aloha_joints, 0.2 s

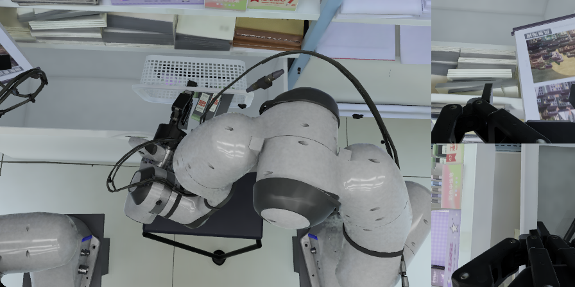R joints 51 35 26 -125 -92 71 65, 374 20 466, 93 -37 7, 5 -5 -100, 6. L joints 4 -63 8 -161 3 127 6, 348 422 675, 47 0 -88, -2 100 -1, 89. Camera -3 -8 1453, 23 -3 -97, -1 -100 3
[0.066, -1.092, 0.141, -2.809, 0.056, 2.208, 0.102, 1.00, 0.895, 0.614, 0.456, -2.182, -1.612, 1.242, 1.128, 0.07]

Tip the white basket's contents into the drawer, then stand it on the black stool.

[0.066, -1.092, 0.141, -2.809, 0.056, 2.208, 0.102, 1.00, 1.017, 0.717, 0.426, -2.113, -1.625, 1.033, 1.259, 0.00]
